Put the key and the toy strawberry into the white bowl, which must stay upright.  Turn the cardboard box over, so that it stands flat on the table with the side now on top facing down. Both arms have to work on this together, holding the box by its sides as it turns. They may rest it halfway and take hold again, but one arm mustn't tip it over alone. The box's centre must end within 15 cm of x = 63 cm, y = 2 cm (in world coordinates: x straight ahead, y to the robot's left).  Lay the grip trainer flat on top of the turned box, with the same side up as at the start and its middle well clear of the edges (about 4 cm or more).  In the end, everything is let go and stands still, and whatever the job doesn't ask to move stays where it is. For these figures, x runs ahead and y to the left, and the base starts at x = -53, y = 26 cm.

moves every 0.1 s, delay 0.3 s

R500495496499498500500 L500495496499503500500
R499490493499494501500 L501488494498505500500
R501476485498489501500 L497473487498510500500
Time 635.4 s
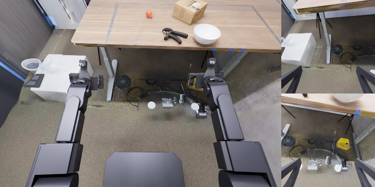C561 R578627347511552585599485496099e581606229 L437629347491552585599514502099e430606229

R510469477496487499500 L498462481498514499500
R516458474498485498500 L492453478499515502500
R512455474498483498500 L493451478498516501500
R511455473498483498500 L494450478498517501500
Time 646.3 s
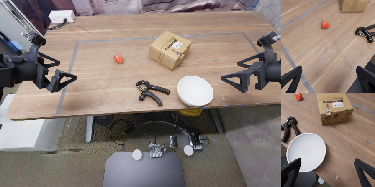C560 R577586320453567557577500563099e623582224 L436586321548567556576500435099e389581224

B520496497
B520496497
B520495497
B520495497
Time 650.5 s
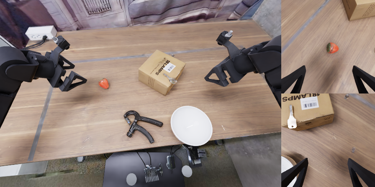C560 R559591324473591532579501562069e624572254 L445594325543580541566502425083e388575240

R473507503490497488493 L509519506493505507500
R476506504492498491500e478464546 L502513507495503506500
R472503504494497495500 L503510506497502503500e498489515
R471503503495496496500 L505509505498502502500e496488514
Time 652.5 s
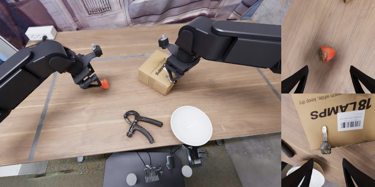C560 R534596325500600499574500567054e607534300 L455606329534592521552500415076e387564261

hold
hold
hold
hold
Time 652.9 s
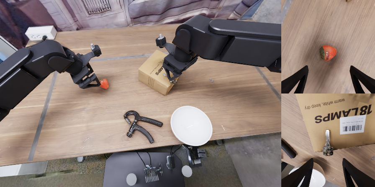C560 R533595325500600500573500568054e605534301 L454606330534592521553500415076e386564261

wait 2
R498508501500499500500
R495515503499498500500
R497518502e491496506
R500519499e493492506
R505513499
R502508502
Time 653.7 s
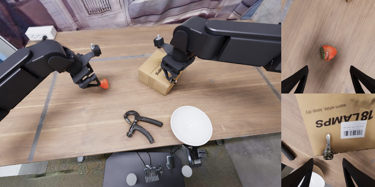C560 R530599326498600500572502569054e604534302 L454606330534592521553500415076e386564261

R500508500
R500510498e495490505
R501510497e494488505
R504507498
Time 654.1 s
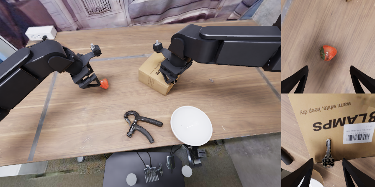C560 R532602327500600500572500569054e602532303 L454606330534592521553500415076e386564261

R502507498500500499460
R502507497499500500460
R501506495498499500462
R501506495498500499479
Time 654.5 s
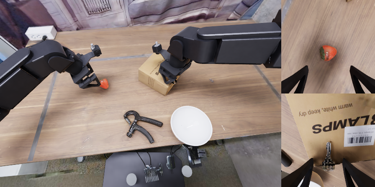C560 R532604327500600501573499569039e601529305 L454606330534592521553500415076e386564261

R501506495498500500479
R501506495499500500479
R501498495
R501491495
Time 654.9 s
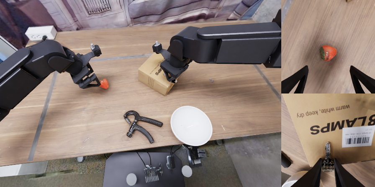C560 R531604327500600501572499569023e601529305 L454606330534592521553500415076e386564261

R501478497e501477501
R500466499e502467501
R501469507504498500490
R500485504
R501496499
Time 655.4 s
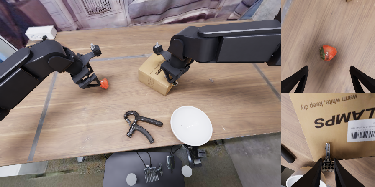C560 R532601325501600497573502568023e600527305 L454606330534592521553500415076e386564261

R501496499
R501496499
R501497499
R502498500
R502498501
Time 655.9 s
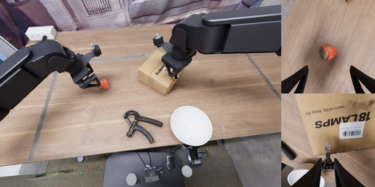C560 R531596327501600500572499569023e600521306 L454606330534592521553500415076e386564261

R501498501
hold
R502500501
R502500501
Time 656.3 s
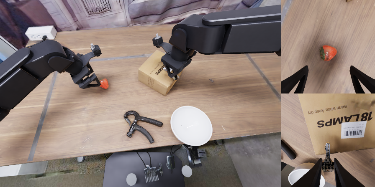C560 R531595326500600500572500570023e600521306 L454606330534592521553500415076e386564261

R502500501
R502500501
R502500501
R502501500
R502500501
R502500501
R502501501
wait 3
R502501497500498500490
R503501494500495500490 L500502501
R506501487500490500490 L501504501
R507501482500485500490e506486497 L501505501e498495503
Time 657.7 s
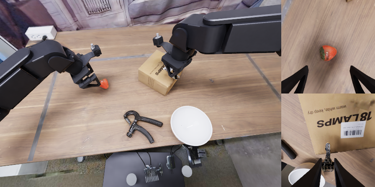C560 R531595326500600500571500570023e601520305 L454606330534592521553500415076e386564261

R510502477500483499490e506483496 L501507501e498495504
R511499478501482498490 L499508501
R510501476501481499490 L496510503
R510502475500481499490 L498511503
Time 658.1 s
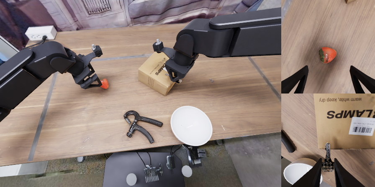C560 R534596320499600499557502582023e604518303 L456607330535591521552499415076e386564261

R510500477501482499490 L501512502
R509500478501482500490 L504514501
R510500476500481500490 L507515501
R510501476500482499490 L508514501
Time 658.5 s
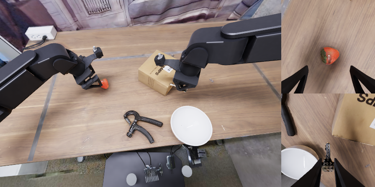C560 R537596311500600500533500594023e608515301 L454610332533592522554501416076e387564262

R509500477501482499490 L507514500499500499500
R509500476501481500490 L506514499
R510500476500481500490 L506515498
R511501476500482499490e511505492 L507515498
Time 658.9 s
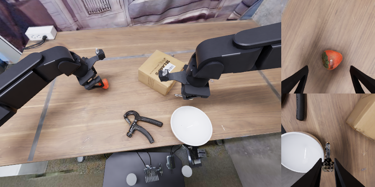C560 R540597303500600500510500599023e611514299 L456614333534591523554501416076e388565263

R509503477500483499490e511510492 L507513498
R507507474499484501490 L506513498
R507518473498488501490 L505512498
R507526474498492500490 L505511498
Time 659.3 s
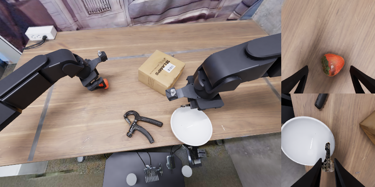C560 R545597294501600502481499598023e614514296 L457617334534591523554501416076e390567264

R507536476497496499490e506539494 L506510497
R505538480497498499490e505543493 L506509497
R502526489497501500490 L505508496
R502520500 L504507497
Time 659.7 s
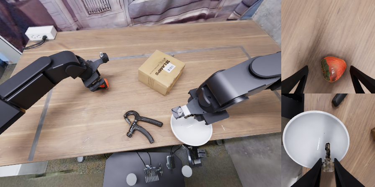C560 R547605286500600503467498594023e616521295 L458620335534591523554501416076e391568265

R500521505 L504507497
R501520501e500520496 L504507497
R499515497e500518496 L505506497
R497508500500500501517 L504505496499500500460
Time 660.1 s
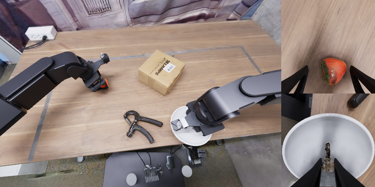C560 R548614284499600501468498595023e617530293 L458621335534591523554501416076e391568265

R500504502500500500517 L504505496499500500460
R500503501500500499515 L505505496499501499467
R500503501 L505504496500501499486
R499503501 L503504497499500500487
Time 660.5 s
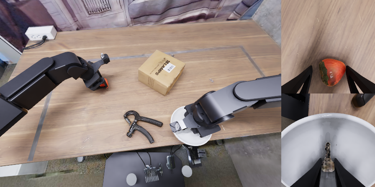C560 R547617283500600500467500595036e618534292 L458621335534591522554500416042e392568265

R499503501 L503504496499501500487
R499502500 L503504497
R498494499 L503497497
R498485499 L503490496
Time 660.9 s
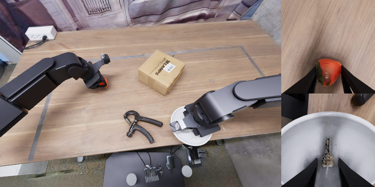C560 R548617283500600500468500595038e618534292 L459621335534591523554500416042e392569265

R499467501 L512476492
R501451505 L520462490
R509447514504499502500 L533454484503502498490
R516452516503499502500 L540453482504502498490
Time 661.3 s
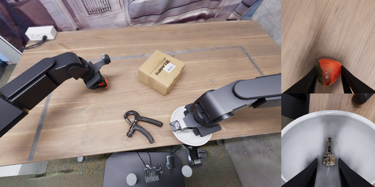C560 R548615282501600497469503595038e618532291 L459620333533592520555499416042e392569265

R515468514 L539460484504504496490e504495514
R509482511504501500500 L530468489504504496490e501489515
R505491504 L515477494504503501490
R505491504 L510482494502502501490
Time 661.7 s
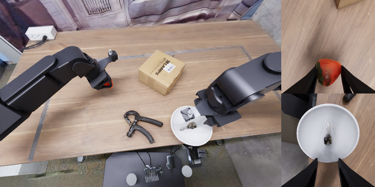C560 R552598286500600498467502594038e623520288 L470609326532593519556497417042e393570266

R505491506e502485497 L509485495e497486510
R504493505e501485498 L510485498503502498490e496483513
R505495502 L505486497503502500490
R503498499 L499489497
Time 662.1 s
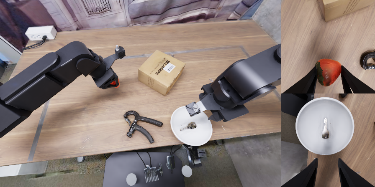C560 R553594288500600499467501594038e625516286 L476603323533592520555498417042e395568270

R502498500 L501489497e494484508
R502498500 L503489498e494481510
R502498500 L500487498502502501490
R502498500 L497491499
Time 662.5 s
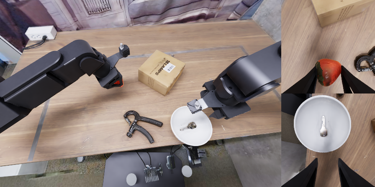C560 R554593289500600500467500594038e625514286 L481600321535592520555497417042e395565274

R502499500 L496493500
L496494501
L496494501
L496494501
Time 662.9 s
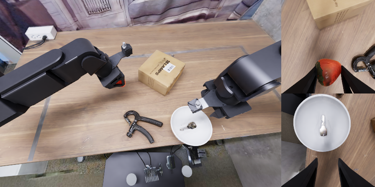C560 R554593289500600501468499595038e625513286 L482598321535592520554498416042e395562276

L496496501
L497498500
hold
hold
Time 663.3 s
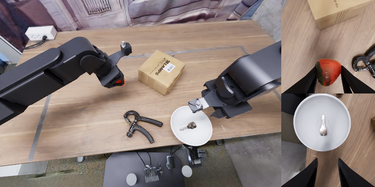C560 R554593289500600501468499595038e625513286 L481597321535591521554499416042e394561276

hold
hold
hold
R502500515501506504495 L507500497
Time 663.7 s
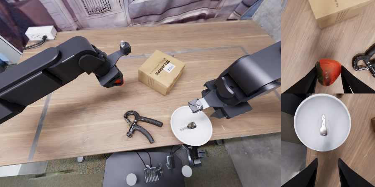C560 R554593289500600501468499595038e626513285 L481597321535591521554499416042e394561276

R503500530502512508495 L513500493
R507500532503513505500 L514500492
R507500536504512505500 L526501487501505499490e511498516
R504499538503511507500 L533502483501507499490e517498521
R509500546504513506500 L538500480501509500490
R508501544503513506493 L541499480501509498490
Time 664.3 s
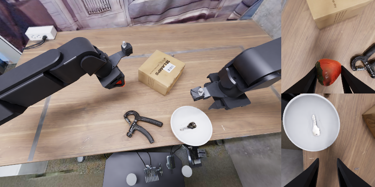C560 R554593296490599502480496598033e629513282 L483597318533592521555499417042e396562278

R508501540503512505493 L542501477500511498490
R507502537503512506500 L539501478500511499490e526500523
R506502526502509504500e503510497 L529500485500508499490e518492522
R507503523501509503500e503511497 L527498487501508499490
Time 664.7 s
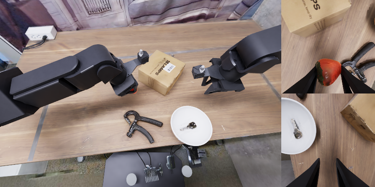C560 R556592311481598508495491599026e630513280 L496597311536592518545500411042e403562285

R505506524500511506500 L532501483500509499490
R507506529501512507500 L541502476500511499490
R507505521501509504500 L530501484500508499490e525496519
R507506518500509503493 L528501485500508499490e524491520
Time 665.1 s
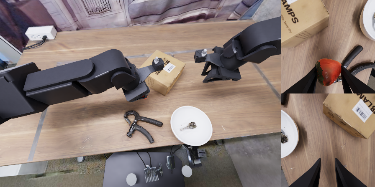C560 R557591321474596513507488599026e631514279 L506598305538592514535499406042e410561291

R504506520501510506493 L528500486502509500490
R506506525501512506500 L539501480501511498490
R506507516500508504500 L530502485500507499490e530498515
R505506516501508504500 L527504488500506500490e529494515
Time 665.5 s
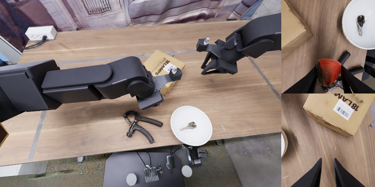C560 R558591329468593520520486597019e631515279 L517598299539592510525500403042e420560298

R505506517501510505500 L529503488501508501490
R506506519500511506500 L539503482500510500490
R505507513500508504500 L529503486500507500490
R505507513501509505493e502513497 L525509490500504500490e529496509
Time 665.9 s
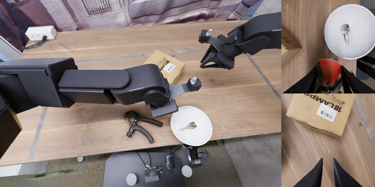C560 R559591336464590526533486594019e631517279 L527598292541591506514500401042e430559303

R504506514501512507493 L528514488500505500490e532496508
R506507513500512507500 L529514487501507501490
R506506511501513508500 L525521489501504500490
R505506509502516509500 L518533494
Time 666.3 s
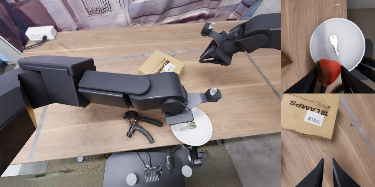C560 R559590341461586532544487589014e632519278 L536600287542591502505499400042e440560305

R504508501500509505500 L510528495
R498507495500507507500 L507524496
R497504499502513510500 L507522500
R499507495501515511496 L505521501
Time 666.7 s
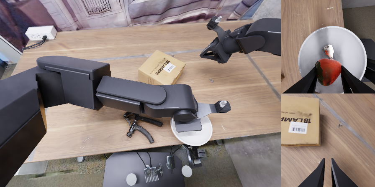C560 R562591346459581543562490578012e633523276 L543609283541591500501500400042e448562306

R497507493501514511500 L503516499
R496506494500507506500 L504508499500500500518
R495505493 L504505500500500500518
R499504498 L504505499500500500514
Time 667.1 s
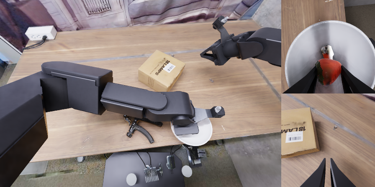C560 R562590348458573554577497564006e635525273 L544614283542591500501500400042e449564304

R499504498 L504505500
R500505498 L504505500
R500504498 L504505500
R500505498 L504503498
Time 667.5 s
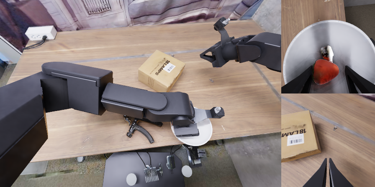C560 R561591347457571556579499561004e635527272 L544614283542591500500500400058e449565304

R499503498 L504494497
R498502498 L502486498
R496502497 L500473502
R495503495e500507498 L499461504500503498500
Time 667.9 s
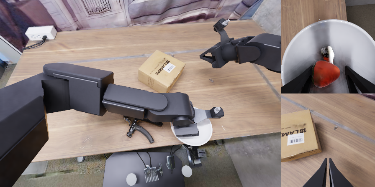C560 R561592346457571556579500561004e635527272 L545615283542591500500500400058e449565304

R495502496e500507498 L502465508502502496500
R495503495 L496472516503503496510
R494501496 L488475519502506498510
R493502495 L484474527503504498506
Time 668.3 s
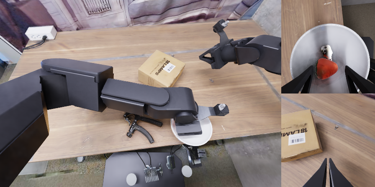C560 R561592345457571556579500561004e635528272 L544608284541591499499500400058e449562306

R492503493 L482478536504502497506
R491504492 L481485534503505497506
R490504491 L479488540503504498500
R492504494 L485491534503499500500
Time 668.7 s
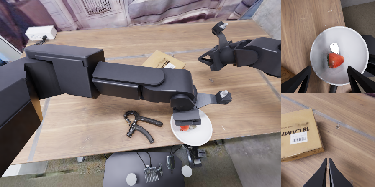C560 R560593344457571556580500560004e635529271 L541599289543590497490502401068e444554309

R491504493 L485494533503499499506
R490505492 L484495532502505497506
R487506489 L476496546503502499500
R488505492 L481495540504497500500
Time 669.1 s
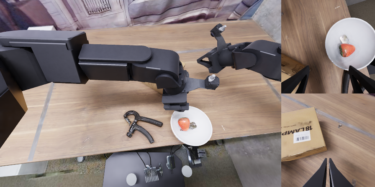C560 R558593342458571556580500560004e635530271 L536596298546589496481505402073e436546310

R487506491 L484495534503499499507
R486506490 L483496532503505498507
R482508486 L477497547505503499500
R485506490 L481496540503498500500e487493497
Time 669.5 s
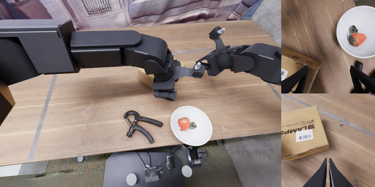C560 R557594340458571557580500560004e635531271 L531596308548588494473508404078e431541310

R484506491500497501500 L482496536503499499506e490496497
R484505491 L483496533502504496506
R481508487499497500500 L476499543503502498500
R482505490499496501500 L481496538503498500500
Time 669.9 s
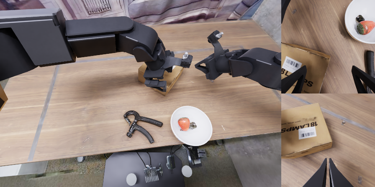C560 R556595337459571557581499559004e635532271 L526595319550587493465512407084e428537310

R480505491499496501500 L482493536503499499505
R481506492500497501500 L482493535503504497505
R477506489500496501500 L478495544504502498500
R478505491499496501500 L486492534503499498500
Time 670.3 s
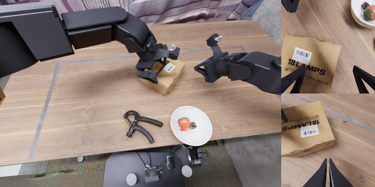C560 R555596335460571558581499558004e635533271 L520596328551585490458515410088e427535310

R477503492499495502500 L489492530502500498500
R478504493500496502500 L488494531503505497500
R478505492500496501500 L486494540503503497500
R478505492499495501500 L491491530502501497500
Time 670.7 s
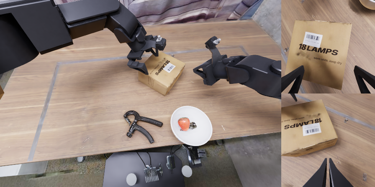C560 R554597333460571558581499558004e635534271 L512597340552585489453518414091e427533310

R479504493499496502500 L494492524502501497500
R481503494500497502500 L493496522503503498500
R480504493499496501500 L493496522502502499500
R480503494499495501500 L492498519502502500500
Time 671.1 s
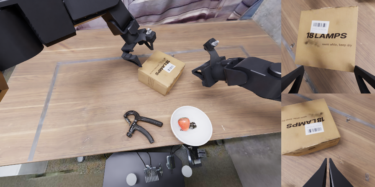C560 R553597332460571558581499558004e635535271 L507597351555583488447523419091e430530312

R480502496500496502500 L495497515501501499500
R482502497500497501500 L495498513502501500500
R481502496500496501500 L496498511
R480502495500495502500 L497497510502501500500
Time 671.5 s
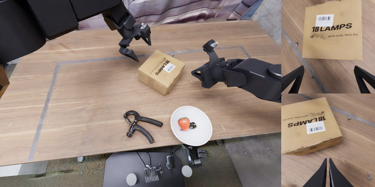C560 R552598331460571557581499558004e634535272 L504597357556581486445525421091e434527313

R481503495500496502500 L497497510
R487503496 L497496510502501500500
R493502497 L497497511
R495501499 L498496508
